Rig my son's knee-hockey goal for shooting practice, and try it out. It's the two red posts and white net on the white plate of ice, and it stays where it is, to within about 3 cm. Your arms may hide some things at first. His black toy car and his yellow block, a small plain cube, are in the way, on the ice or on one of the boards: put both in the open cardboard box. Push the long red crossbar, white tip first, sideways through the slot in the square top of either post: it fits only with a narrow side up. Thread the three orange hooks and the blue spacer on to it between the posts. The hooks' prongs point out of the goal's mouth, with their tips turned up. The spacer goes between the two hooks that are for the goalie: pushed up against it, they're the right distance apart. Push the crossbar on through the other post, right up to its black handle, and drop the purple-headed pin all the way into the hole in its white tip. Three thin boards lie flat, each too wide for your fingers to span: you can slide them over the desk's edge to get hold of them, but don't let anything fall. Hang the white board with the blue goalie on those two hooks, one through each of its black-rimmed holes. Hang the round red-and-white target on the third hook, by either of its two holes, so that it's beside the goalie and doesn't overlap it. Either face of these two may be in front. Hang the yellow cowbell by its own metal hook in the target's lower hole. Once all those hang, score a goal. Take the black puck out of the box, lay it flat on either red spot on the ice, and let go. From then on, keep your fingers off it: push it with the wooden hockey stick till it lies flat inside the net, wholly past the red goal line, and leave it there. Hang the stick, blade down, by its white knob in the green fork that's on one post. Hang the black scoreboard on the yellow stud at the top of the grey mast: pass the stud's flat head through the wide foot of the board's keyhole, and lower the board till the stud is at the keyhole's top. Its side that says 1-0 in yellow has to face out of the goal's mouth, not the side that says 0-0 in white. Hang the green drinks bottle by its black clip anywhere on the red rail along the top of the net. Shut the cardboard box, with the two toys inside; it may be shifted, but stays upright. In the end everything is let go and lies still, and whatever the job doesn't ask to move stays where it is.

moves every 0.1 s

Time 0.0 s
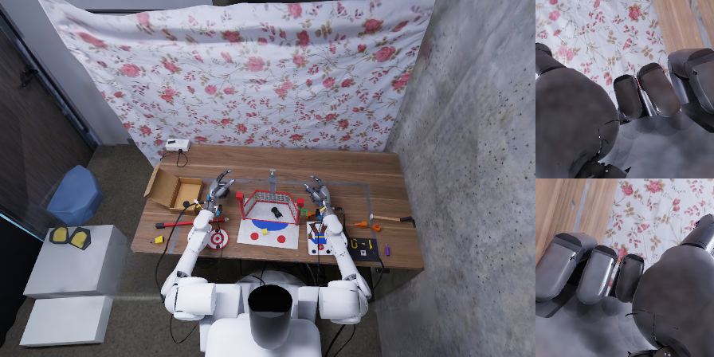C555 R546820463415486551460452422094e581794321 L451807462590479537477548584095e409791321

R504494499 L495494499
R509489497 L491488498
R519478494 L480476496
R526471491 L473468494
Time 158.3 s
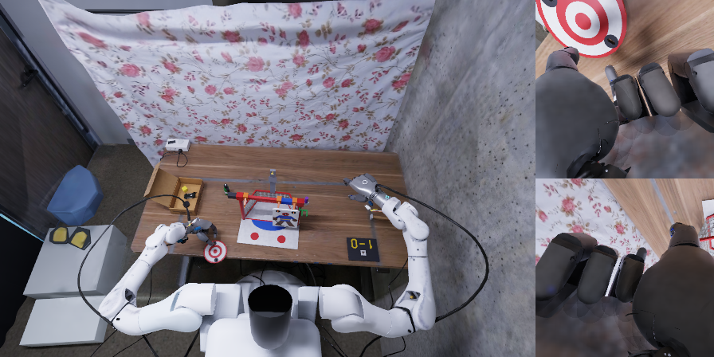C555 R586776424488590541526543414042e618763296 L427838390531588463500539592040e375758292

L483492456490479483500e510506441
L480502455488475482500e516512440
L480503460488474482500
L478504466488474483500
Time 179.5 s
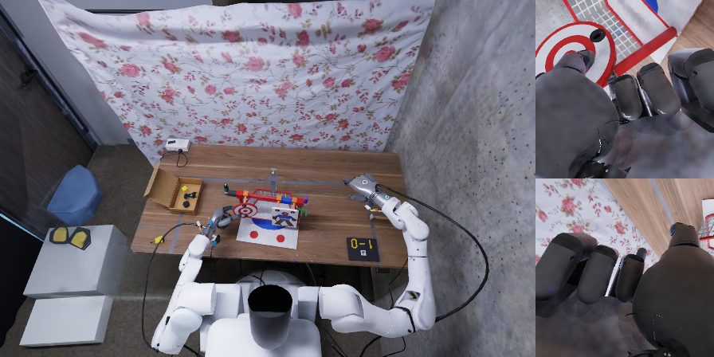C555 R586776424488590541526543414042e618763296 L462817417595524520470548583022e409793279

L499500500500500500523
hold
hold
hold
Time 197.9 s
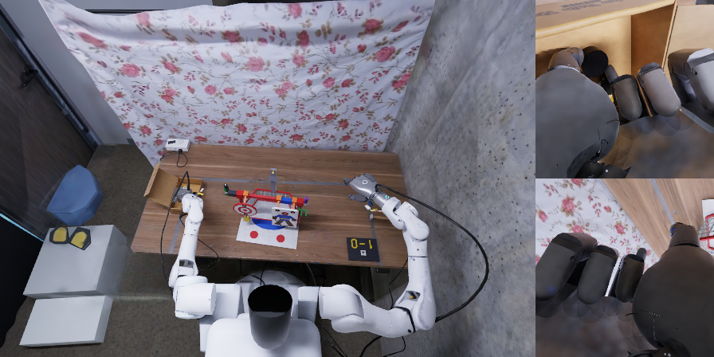C555 R586776424488590541526543414042e618763296 L381851449470594484435492575033e414789332

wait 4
L500491499
L500482499
L498467502
L498457503
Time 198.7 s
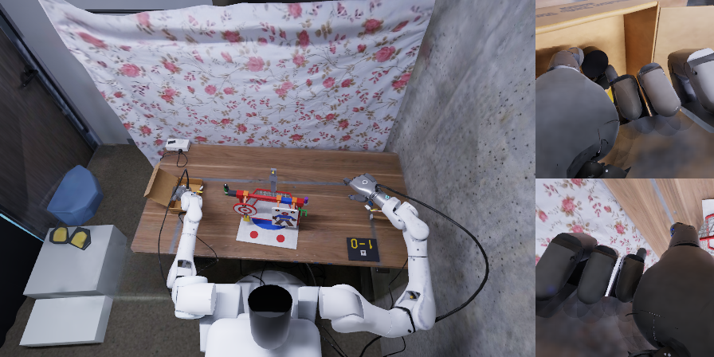C555 R586776424488590541526543414042e618763296 L382844447470594482435493575033e412789330

L505452494502503501490
L514451485502506501490
L528462469501510501490
L538472458501512501490
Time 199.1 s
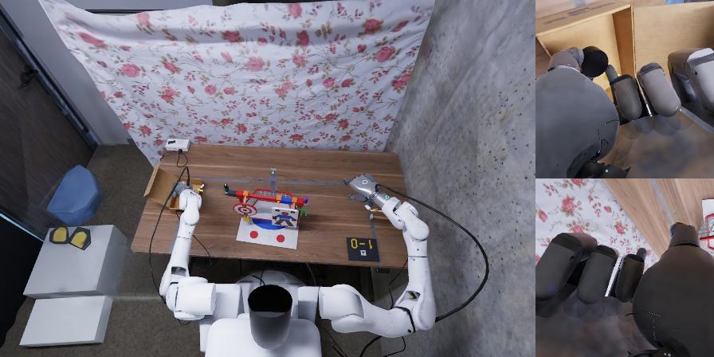C555 R586776424488590541526543414042e618763296 L391826439469594487442492581033e406789322

L546482453501514501490
L549487453500514501490e486502454
L552492454500514501490e488499458
L553494455500514501490
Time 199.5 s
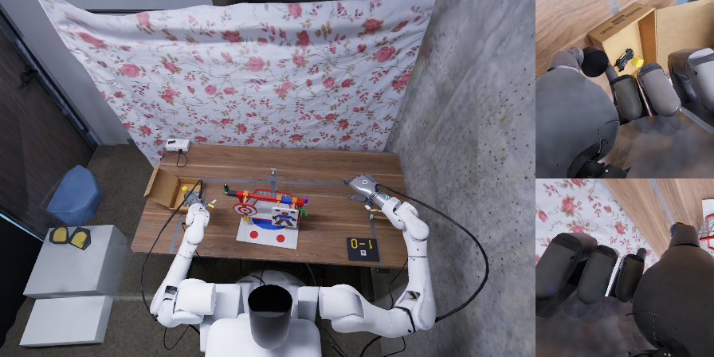C555 R586776424488590541526543414042e618763296 L410820422466594495459490591033e402791305

L556499456500514500490
L558501458500514500490
L560504461500515500490
L561506463500515500490
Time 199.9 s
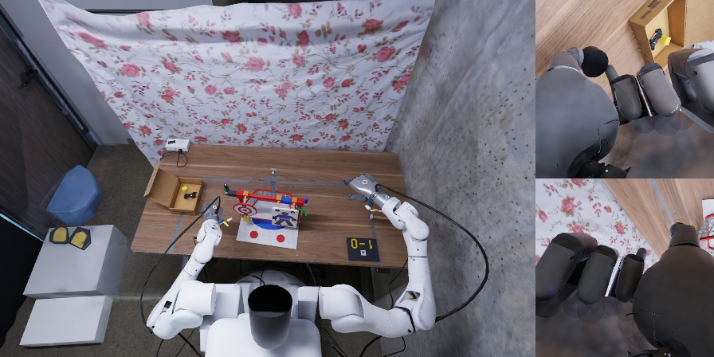C555 R586776424488590541526543414042e618763296 L433820406466594502477489597033e402791293

L563509466500514501490
L565511468500515500490
L568513472500515499490
L567514475500515500490
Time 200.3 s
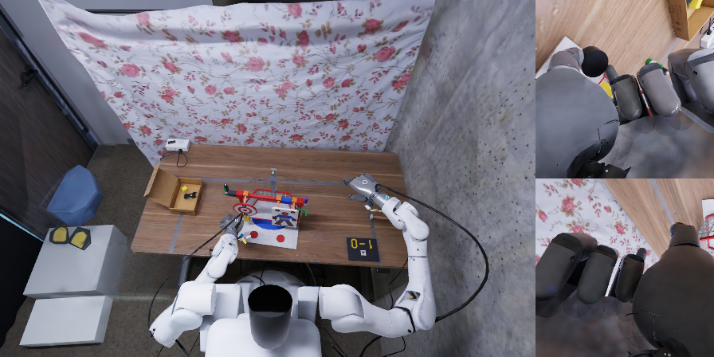C555 R586776424488590541526543414042e618763296 L457825394465593510497489599033e406793287

L569516480500516499490
L569517485500516499490
L568519492500516500490
L569519498501516499490
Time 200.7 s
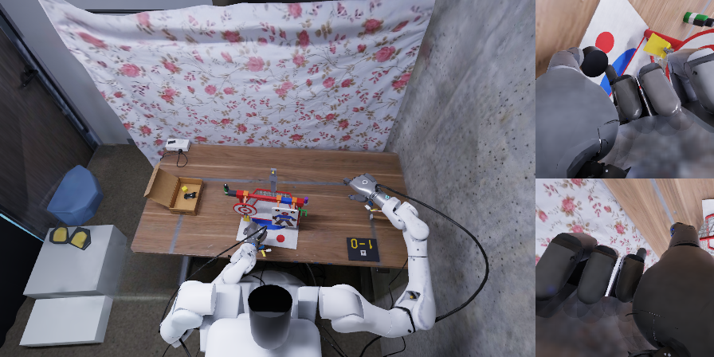C555 R586776424488590541526543414042e618763296 L484833388469593517519489598033e414797289

L567519508502516499490e528512522
L565520515501516500490
L552516521501513500490
L540511525502510500490
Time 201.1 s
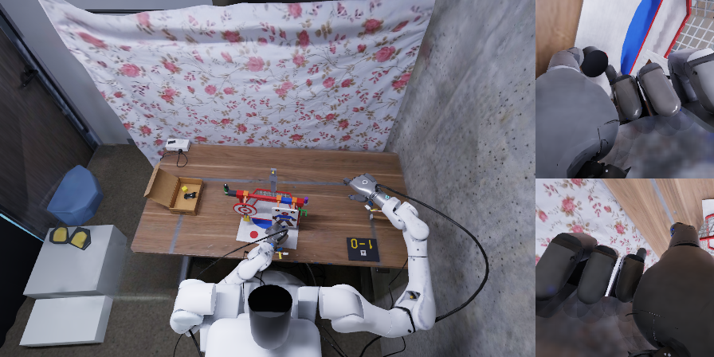C555 R586776424488590541526543414042e618763296 L505841391473594522537489592033e423800297

L523505522502506500490
L512500516501503500490
L505497510
L502498505
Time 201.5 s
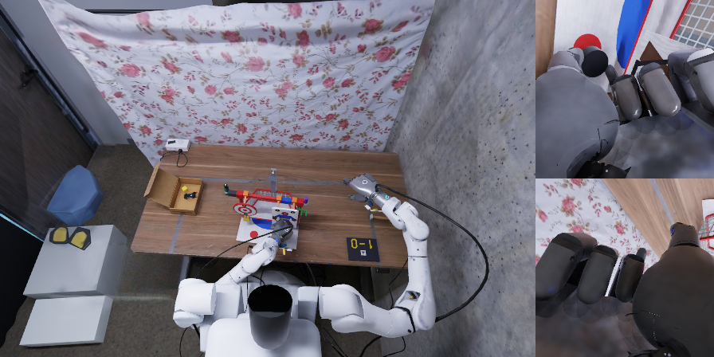C555 R586776424488590541526543414042e618763296 L512843397474593525542488590033e427801303

L501498502
L501499502
L501499502
L501498502
L500498501
hold
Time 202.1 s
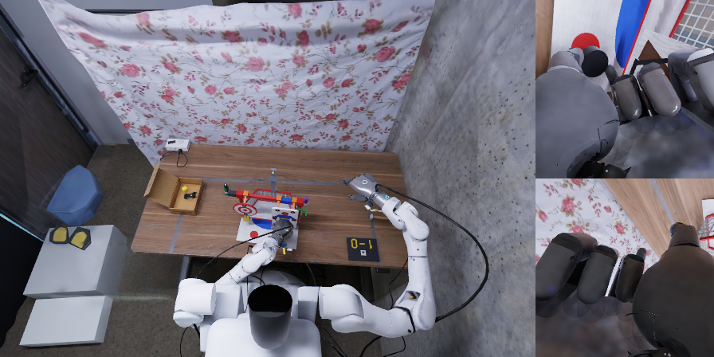C555 R586776424488590541526543414042e618763296 L512842397474593525542488590033e427801304

hold
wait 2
L498509501499500499490
L497518502
L494522502
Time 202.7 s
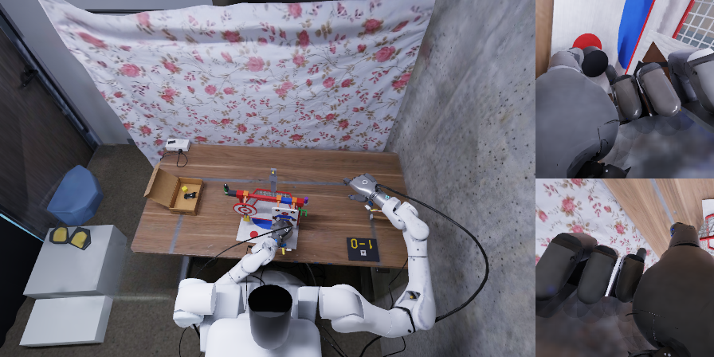C555 R586776424488590541526543414043e618763296 L512846398475594525543487590033e426801303

L495519501498499500490
L497510501
L497504500
hold
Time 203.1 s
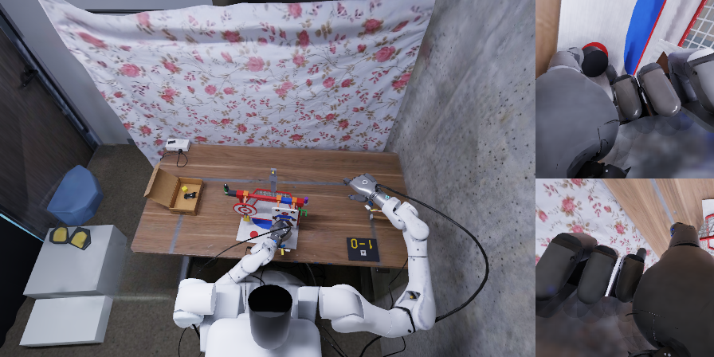C555 R586776424488590541526543414043e618763296 L511850398475594523542489590033e426801303

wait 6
L500500500500500500522
L500500500500500500522
L500500500500500500518
hold
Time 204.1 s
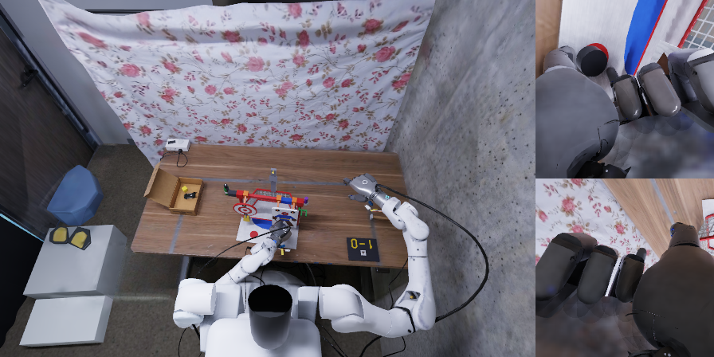C555 R586776424488590541526543414043e618763296 L511850398475594523542489590048e426801303

hold
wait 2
R508504500498504498500 L500489499
R516509500497508497500 L500479497
R533520499494515493500 L495464492
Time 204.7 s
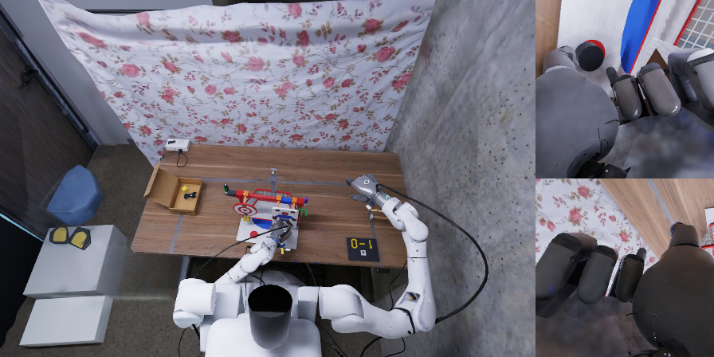C555 R592778425495592539520539410043e618763295 L510844396475594523542489590048e425801303

R546529498491520490500 L490456487
R551532497490521490506 L473451493502501499500
R553532497490521490506 L458451500502501498500
R555532497491521490505 L445451507
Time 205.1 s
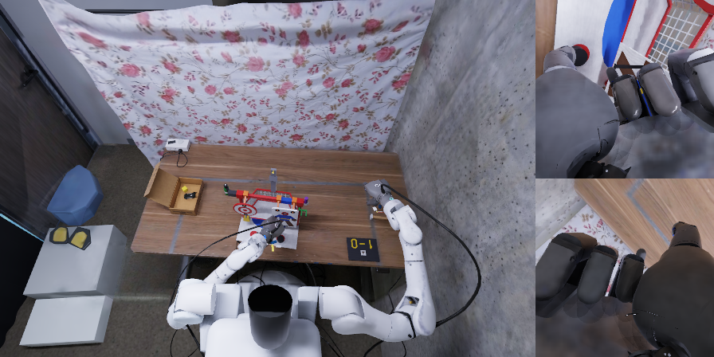C555 R611789424516595526498527404046e618764292 L502827394478595523543488590048e417799302

R553532497491519490500 L445451508502499499500
R553533498491519491500 L446451510503499498500
R555534499491519491500 L443452512503499498500
R554534500491519491505 L442454514503500498500e453467498
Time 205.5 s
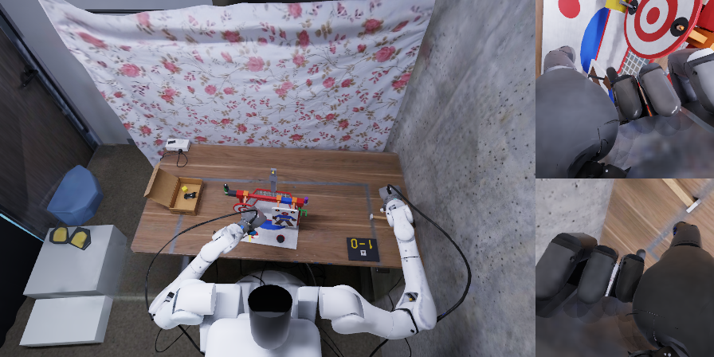C555 R637804423536593504470515406049e619762296 L480806397484596525543484589048e400789303

R553534500491519490505 L440455518504499497500e455465494
R551535501492519490500 L437459521504499497500
R551536503492519490500 L437462522503499497500
R548538504492519491505 L435465527503498496500
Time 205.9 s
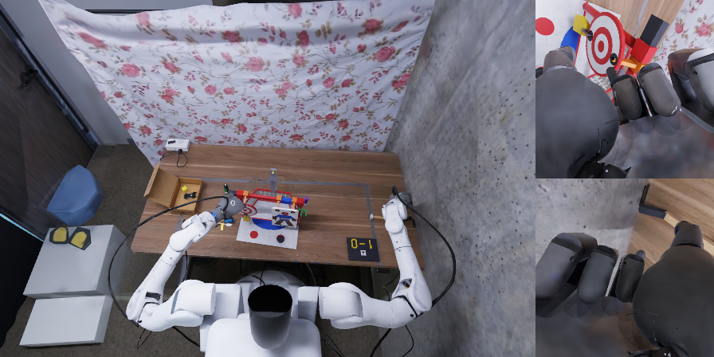C555 R659820421547586480447509416053e617763308 L458789404491595528543478587048e386778301

R545538506493519491505 L436467529504498495500
R532533507495515493500 L435471532504498494500
R521527508496512495500 L437474534503499493500
R512517507498507498500 L438478539503499492500
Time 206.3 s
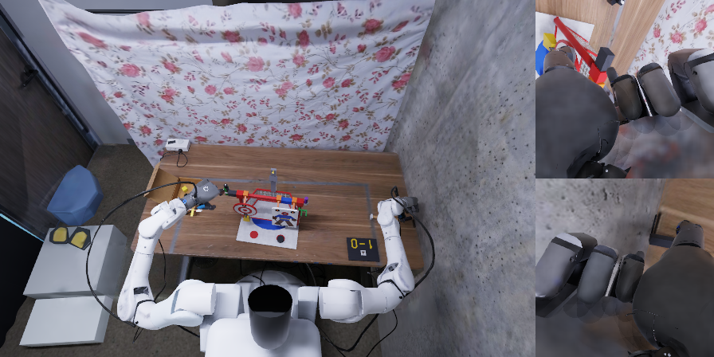C555 R672834421549579463432509427056e610768323 L435779416501595533541470586048e381771303

R504512505499504500500 L438480542504499492500
R502504504 L446486540504499491496
R500501502 L453491538504500490500
L470498529503500492500
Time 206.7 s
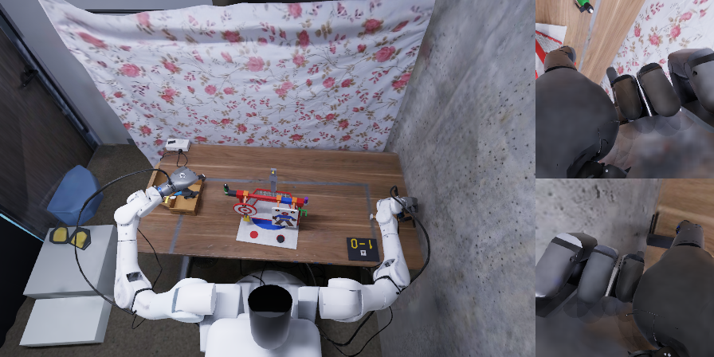C555 R673836422549579462430508429056e608769327 L416775431513592537537460584047e379766312

L483502521502499494500
L496501510502501497500
L499502504
hold
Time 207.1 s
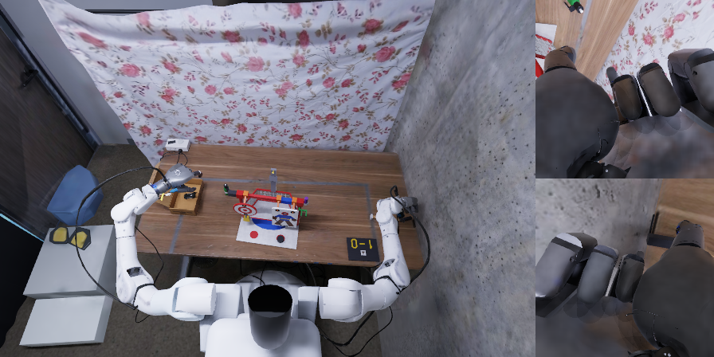C555 R673836422549579462430508429056e608769327 L414775435517590539536457583047e380765316

hold
hold
R500509501
R499518501
R497525497
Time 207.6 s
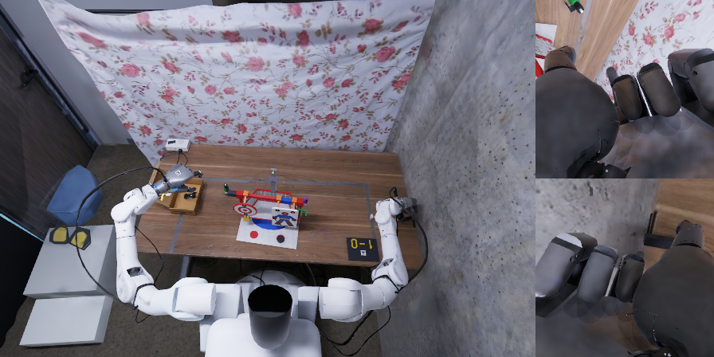C555 R673840422549579462430509429056e607770327 L414775435517590539536457583047e380766316

R497525495
R498517490
R498511485
R498506484
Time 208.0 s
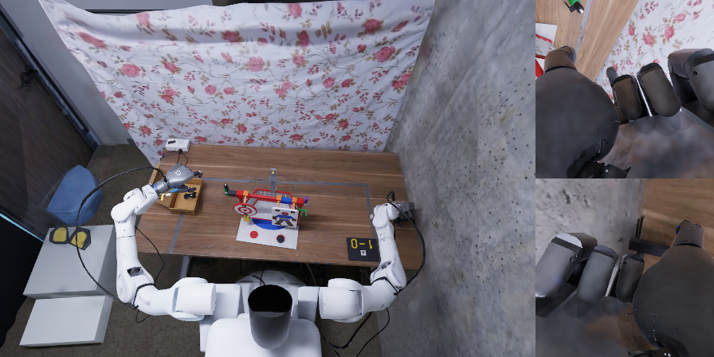C555 R672845420549579463431509429056e607772325 L414775435517590539536457583047e380766316

R500504482
R500504482
R500504482
R500504488
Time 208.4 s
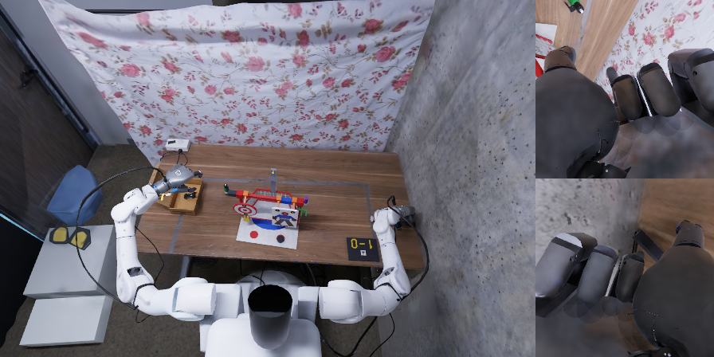C555 R672845414549579462430509429056e609773320 L414775435517590539536457583047e380766316

R501503494
R500502497
R500501498
R501501498
R501501498
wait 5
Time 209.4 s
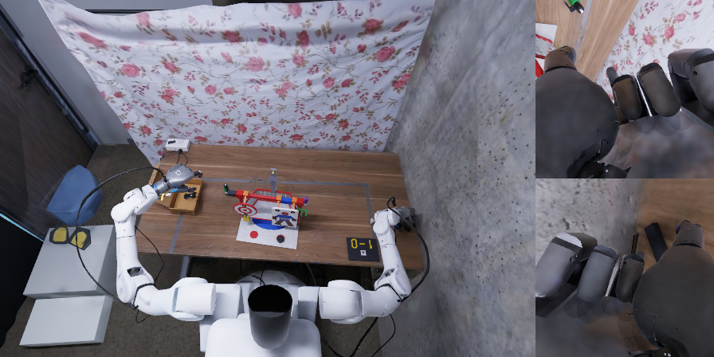C555 R672846413549579462430509429056e609772318 L414775435517590539536457583047e380766316

R498493500501498500500
R497486501501496500500
R486476503503485501496
R475471505504476503500
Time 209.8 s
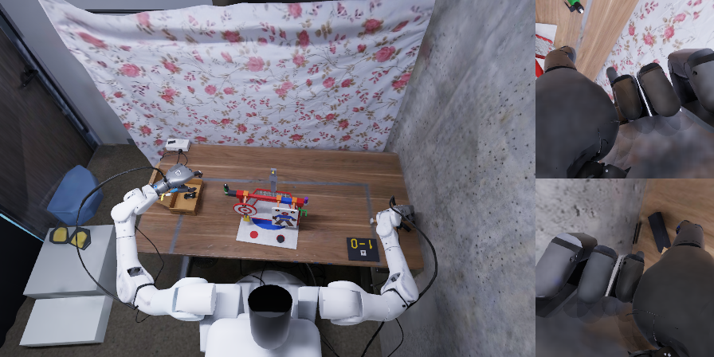C555 R667839416551582472441510420056e613768312 L414775435517590539536457583047e380766316

R469476503504471503493
R467486500504470502494
R467500499503471502493
R468509499502472503495
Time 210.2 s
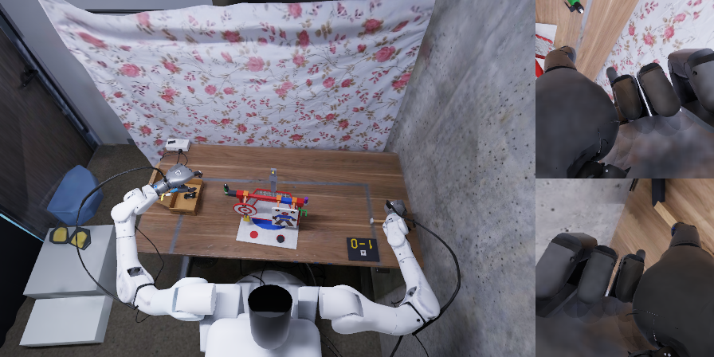C555 R653832420552585502478516404045e620758298 L414775435517590539536457583047e380766316

R476516499502476503495
R484517500502480502500e498505493
R492515499501487501500e496510497
R495509502502493502500
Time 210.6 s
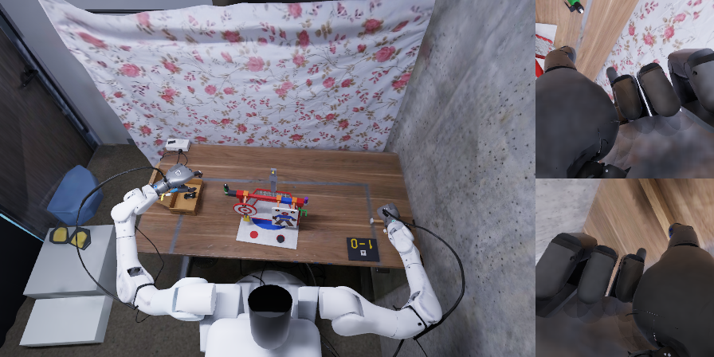C555 R646838420548586517502518402040e621757295 L414775435517590539536457583047e380766316

R498502504502496501500
R498501501
hold
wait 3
R499506501
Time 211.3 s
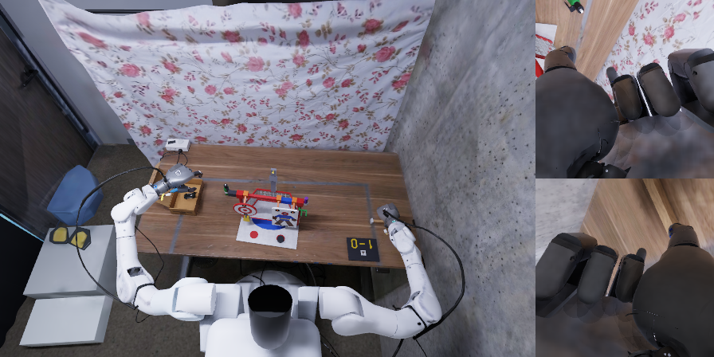C555 R646839421547586519505519402040e620758295 L414775435517590539536457583047e380766316

R500512502
R502521503
R503524505
R504521506500501500493
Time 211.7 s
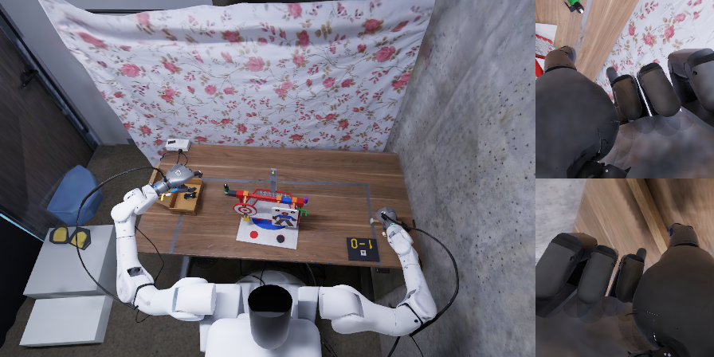C555 R647848421547586519505518402038e619762298 L414775435517590539536457583047e380766316

R505516507500501500493
R505510507501500501494
R505509505
R503504503500501500471
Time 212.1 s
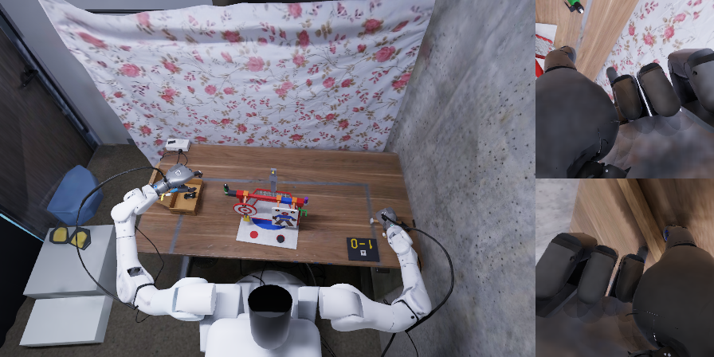C555 R649852422547586519505519402021e617765301 L414775435517590539536457583047e380766316

R501501502500501500472
R499499502500500500491
R500500502500500500491
R500500501500500500491
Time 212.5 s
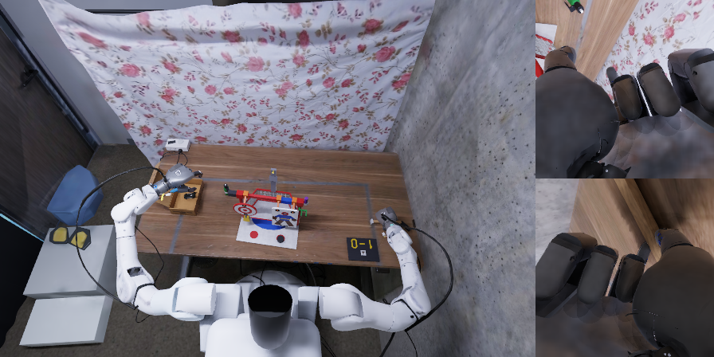C555 R649852423547586518505518402012e617765302 L414775435517590539536457583047e380766316

hold
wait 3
R500491500
R500481500
R493468497500497500491
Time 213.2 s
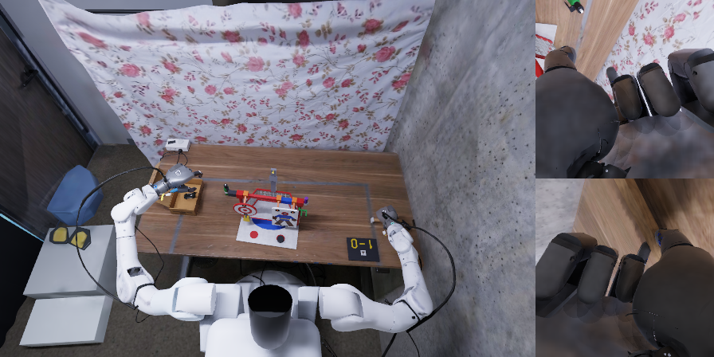C555 R649849423547587518504519402012e618764301 L414775435517590539536457583047e380766316

R486462493500495499491
R466470483499490499491
R448482474498485499491
R438492467497484499491e501494466
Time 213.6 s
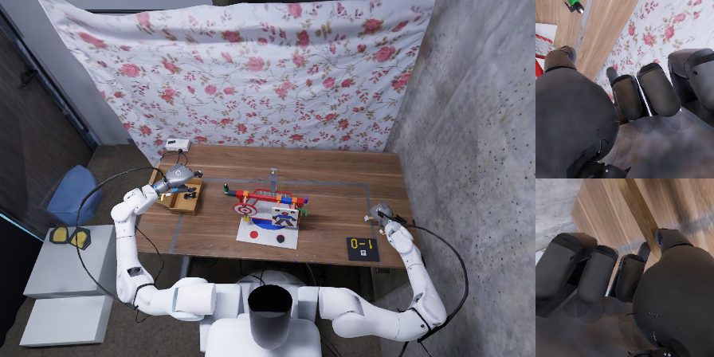C555 R633834419544586526520519404012e622754291 L414775435517590539536457583047e380766316

R437495466497485499491e498501467
R437494468498486501491
R437494470498486501491
R437496470498487500491
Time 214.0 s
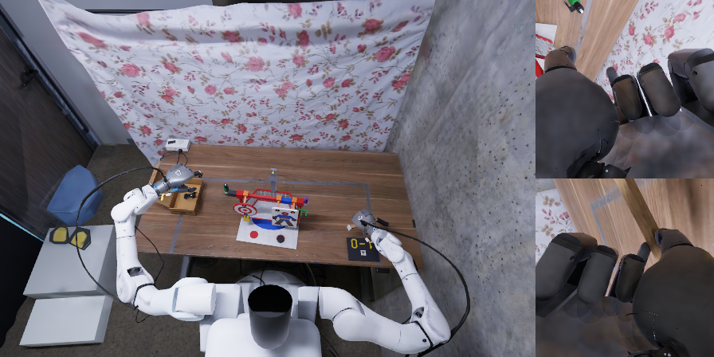C555 R611831409539587532536517408012e621754281 L414775435517590539536457583047e380766316

R437497471498487500491
R436498471498486500491
R436498472498487500491
R436499472498487500491
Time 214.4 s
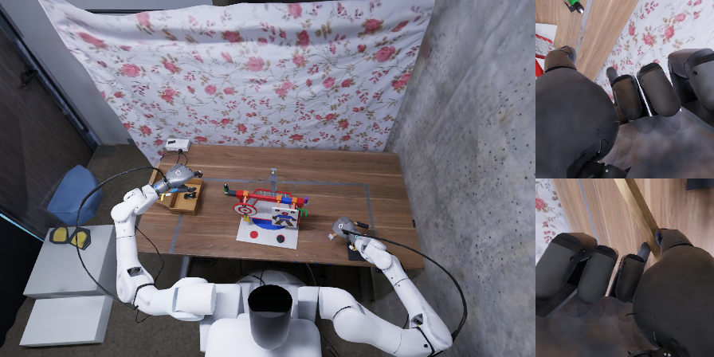C555 R582829398532587537554515417012e620753276 L414775435517590539536457583047e380766316

R435501472499487501491e498504496
R435502472499487500491e498505500
R434502473499487501491
R434502475499486501491
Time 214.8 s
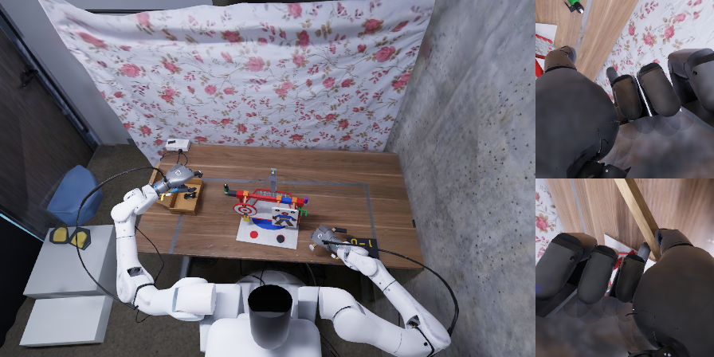C555 R557830387525588541568514428012e620754277 L414775435517590539536457583047e380766316

R435503475499486500491
R435504475499486500491
R435505476500486500491e496520524
R436507477500485500491e490532522
